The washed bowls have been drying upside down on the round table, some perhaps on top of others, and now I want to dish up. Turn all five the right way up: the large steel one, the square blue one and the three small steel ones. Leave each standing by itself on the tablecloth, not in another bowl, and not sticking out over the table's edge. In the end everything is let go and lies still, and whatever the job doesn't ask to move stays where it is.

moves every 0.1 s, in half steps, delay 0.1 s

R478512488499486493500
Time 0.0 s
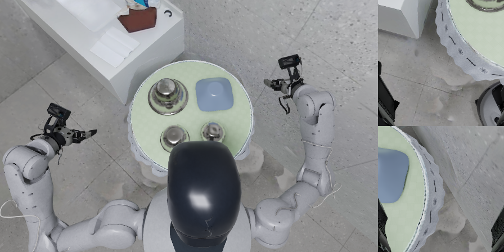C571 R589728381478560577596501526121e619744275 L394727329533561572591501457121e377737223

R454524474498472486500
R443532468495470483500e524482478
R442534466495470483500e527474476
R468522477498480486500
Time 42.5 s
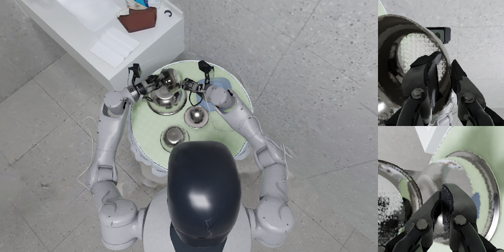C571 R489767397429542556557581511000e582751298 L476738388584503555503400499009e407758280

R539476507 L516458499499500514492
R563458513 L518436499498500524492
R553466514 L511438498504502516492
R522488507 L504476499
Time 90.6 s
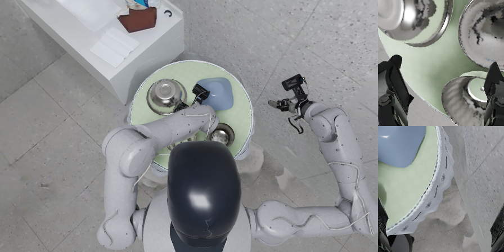C571 R591733362465562570589501545120e635718245 L491760354473585546580546461086e459659285

L492502527503498497500
L493502522
L492502524503498500507
L493502528504498499507
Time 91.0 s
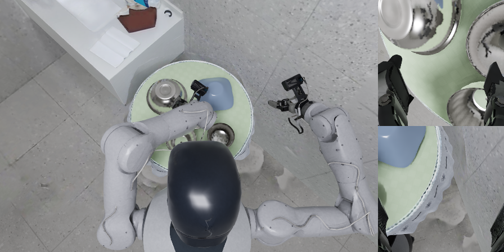C571 R591733362465562570589501545120e635718245 L489760359474584547580546462087e457661288

L493502528504498499505
L492502527
L492502529503500500500
L492502529506498500500
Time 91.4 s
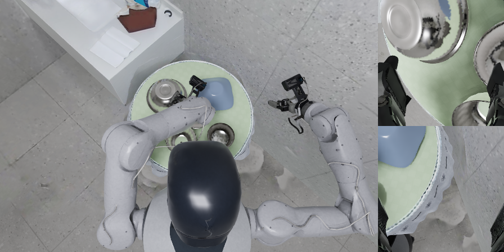C571 R591733362465562570589501545120e635718245 L488760364474583549581546464093e457663290

L493504528e491516517
L493502522e489514515
L493504522503498497506
L495502527504500499506
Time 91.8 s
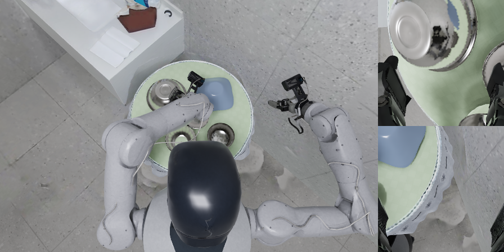C571 R591733362465562570589501545120e635718245 L487760370474582552581547466094e456665292

L490502528504498499500
L490500528
L490502528504498499500
L490502531
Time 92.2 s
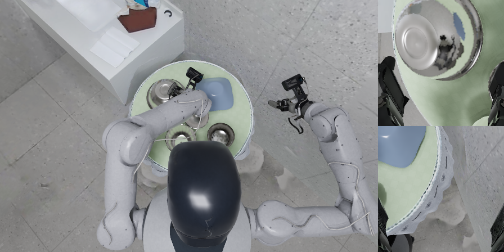C571 R591733362465562570589501545120e635718245 L486760375474580554582548468098e455667294

L490504528503498500500
L492502524
L496504522503500500507e490516512
L495502527504500499507e487518515
